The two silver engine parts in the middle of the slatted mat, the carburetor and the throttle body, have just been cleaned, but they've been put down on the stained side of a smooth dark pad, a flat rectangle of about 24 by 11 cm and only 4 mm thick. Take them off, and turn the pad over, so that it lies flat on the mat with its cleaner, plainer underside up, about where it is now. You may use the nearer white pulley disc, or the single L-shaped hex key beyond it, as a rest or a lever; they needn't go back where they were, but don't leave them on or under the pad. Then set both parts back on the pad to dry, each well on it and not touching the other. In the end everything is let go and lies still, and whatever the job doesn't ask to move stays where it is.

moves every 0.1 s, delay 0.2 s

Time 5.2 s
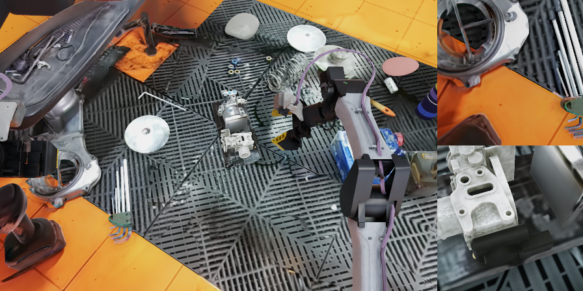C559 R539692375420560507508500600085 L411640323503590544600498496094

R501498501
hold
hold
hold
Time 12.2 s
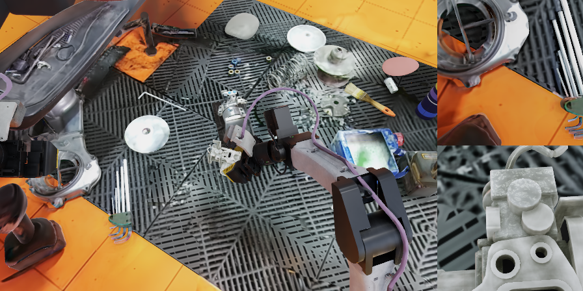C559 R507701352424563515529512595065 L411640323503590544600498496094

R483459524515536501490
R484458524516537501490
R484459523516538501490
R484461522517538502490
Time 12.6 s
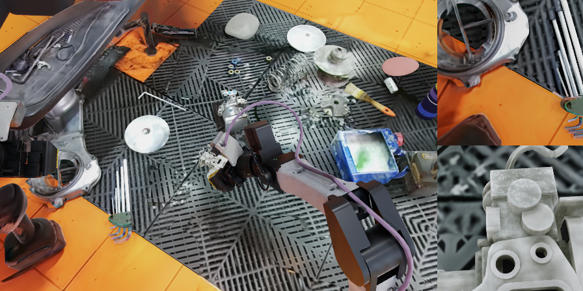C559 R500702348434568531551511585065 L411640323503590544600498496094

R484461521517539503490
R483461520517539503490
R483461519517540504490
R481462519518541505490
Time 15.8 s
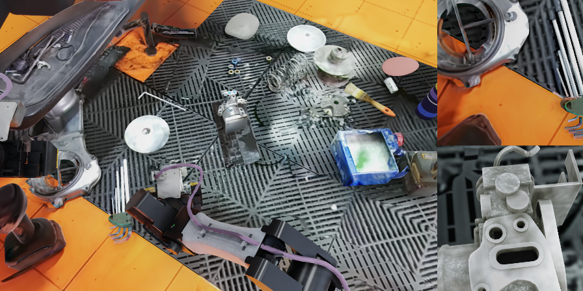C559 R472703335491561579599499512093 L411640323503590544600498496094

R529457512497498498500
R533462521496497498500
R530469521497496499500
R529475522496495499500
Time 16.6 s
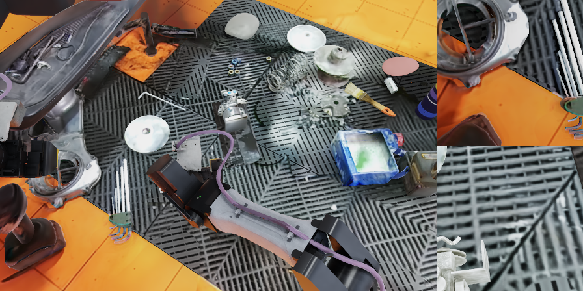C559 R485685343492562578599499511093 L411640323503590544600498496094

R514483508498493500500
R513483508498493501500
R512482507498493501500
R512481507499495501500
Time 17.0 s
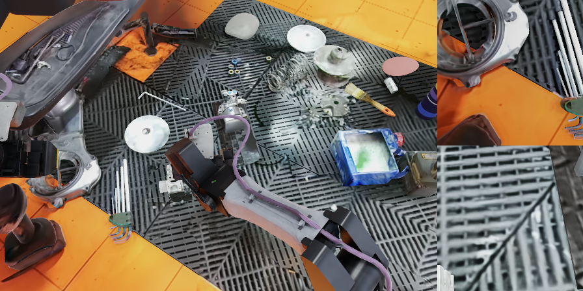C559 R492685350491566575599498514093 L411640323503590544600498496094

R509480505500495501500
R506479503500495502500
R506479503500495502500
R508478505500496502500
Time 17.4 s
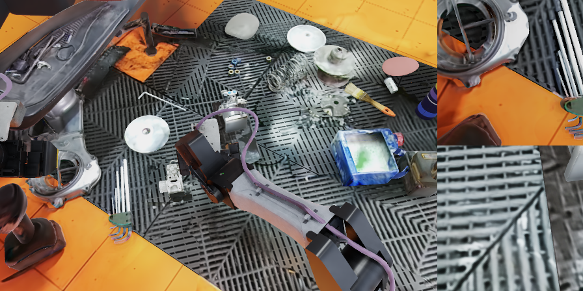C559 R495686353490568573599497516093 L411640323503590544600498496094

R508477505500496502500
R505477503501496502500
R502476501501496503500
R500477499502496503500
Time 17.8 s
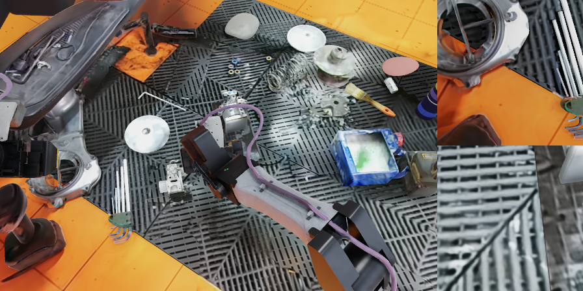C559 R497686354490569572599497517093 L411640323503590544600498496094

R500476499502497503500
R501476499502497502500
R501476499502497502500
R501478500502498502500
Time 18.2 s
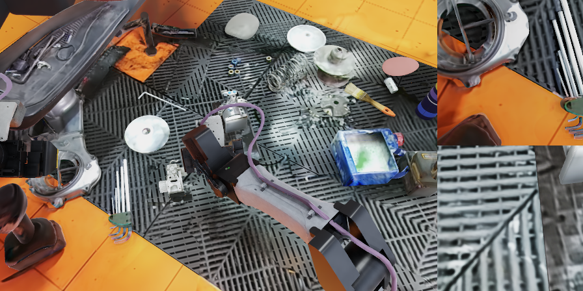C559 R497686354489569571598497518093 L411640323503590544600498496094

R501485501
R500495500
R500504499
R500506499
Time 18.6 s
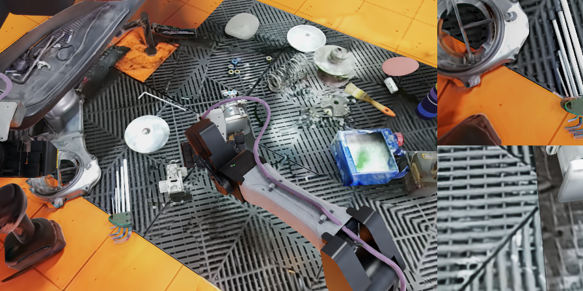C559 R497679355486567573598500520093 L411640323503590544600498496094

R500505500
R500504500
R499504500
R499504500
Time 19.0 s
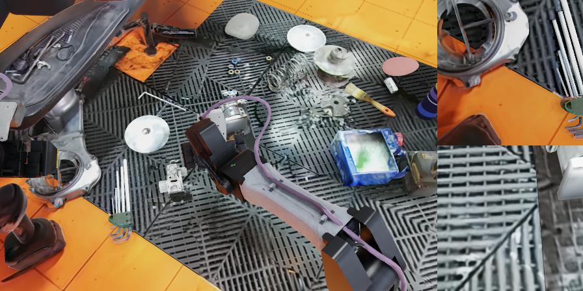C559 R498679354486567572598499520093 L411640323503590544600498496094

R499504500
R500504500
R500504500
R500503500
R510502511498499500500
R520501522497498500500
R529499530496497499500
R532500534496496499500
R528504531495494498500
R520507524494493498500
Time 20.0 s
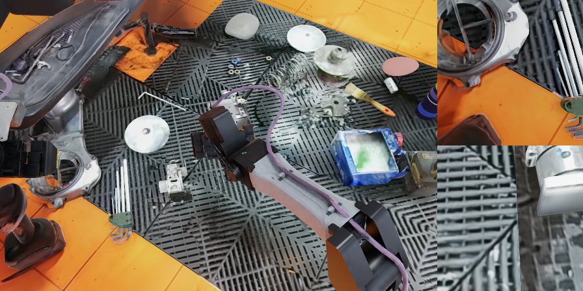C559 R505678362486568572598500519093 L411640323503590544600498496094

R515511520494492498500
R512513517494493498500
R510513515495494498500
R508511512496495499500
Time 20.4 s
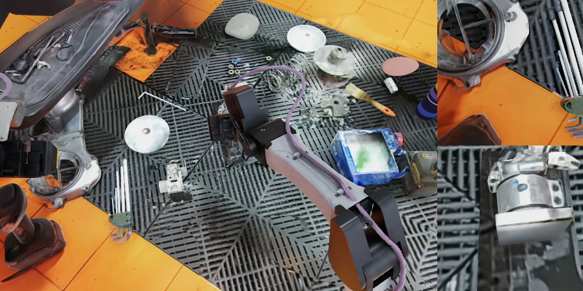C559 R513678372484570569598500522093 L411640323503590544600498496094

R504513508497496499500
R500513506497496500500
R498513505498497500500
R498513506
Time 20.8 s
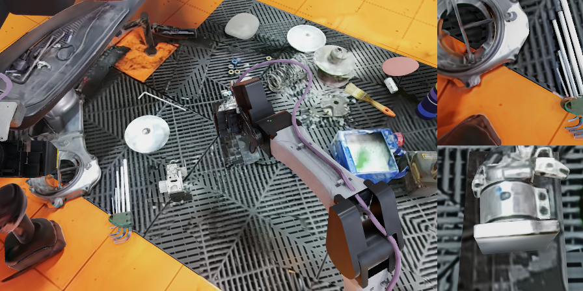C559 R516680376483572567597500525093 L411640323503590544600498496094

R499511507
R499510508
R499509509
R499505508
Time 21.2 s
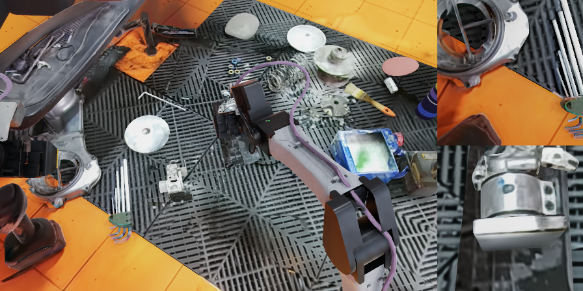C559 R515683376482574565597500526093 L411640323503590544600498496094

R499502507
R499500506
R499500506
R499500505
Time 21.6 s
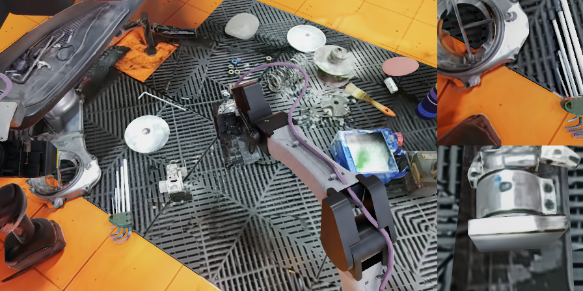C559 R516686377483574565597500526093 L411640323503590544600498496094

R499500505
R499501503
hold
hold
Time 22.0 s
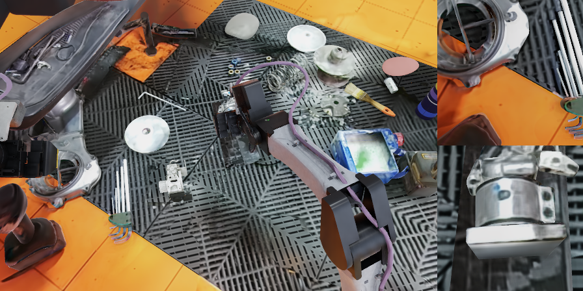C559 R516685379482573566596500526093 L411640323503590544600498496094

hold
hold
R499511509499499499500
R498521518499498499500
R498530525499497499500
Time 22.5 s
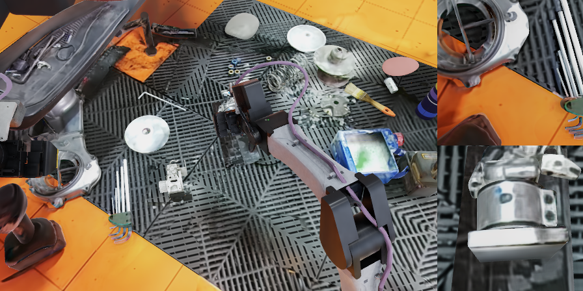C559 R515685379482573566596500527093 L411640323503590544600498496094

R498535525499497499500
R496532524
R493526525
R491520524
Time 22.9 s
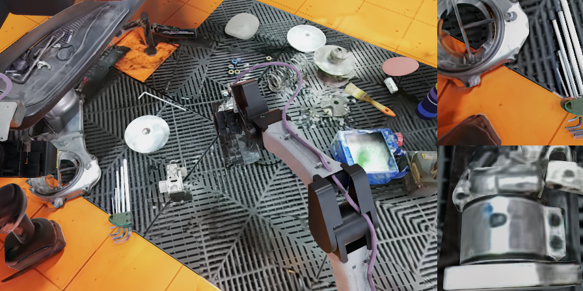C559 R515696387481574564596499528093 L411640323503590544600498496094

R492518522
R494517518
R496516514
R498512507
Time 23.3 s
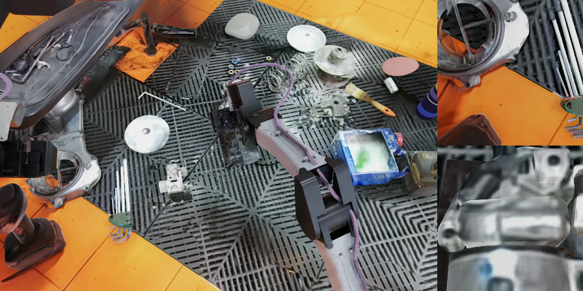C559 R512703395480573565595499530093 L411640323503590544600498496094

R500507501
R501504498
R501502497
R501503497498499500460
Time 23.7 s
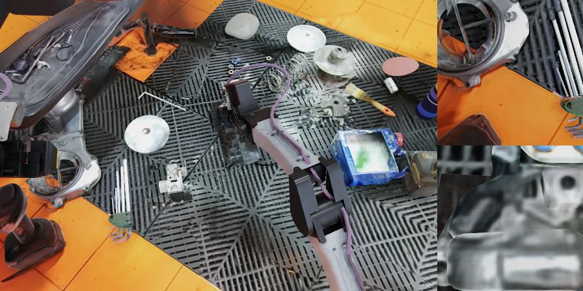C559 R511706398480572566595499530093 L411640323503590544600498496094

R502504496497499500460
R502505497497499499460
R499504495498499499460
R500504496498500499460
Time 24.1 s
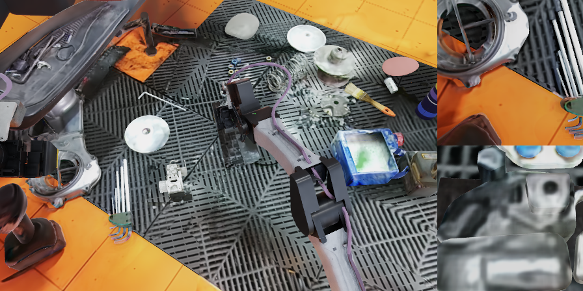C559 R511706399479572566595500530065 L411640323503590544600498496094

R500504496498500499460
R500492496
R500479496
R501467497
